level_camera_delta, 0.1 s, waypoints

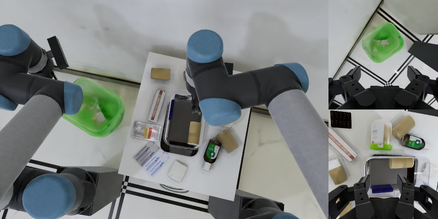R 100 848 194, 5 98 -18, -15 -17 -97, 50. L -359 918 288, 0 100 0, 40 0 -91, 85. Camera 1003, 0 98 19, 100 0 0

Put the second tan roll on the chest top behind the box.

R501553444500501500501 L500500500500500500500
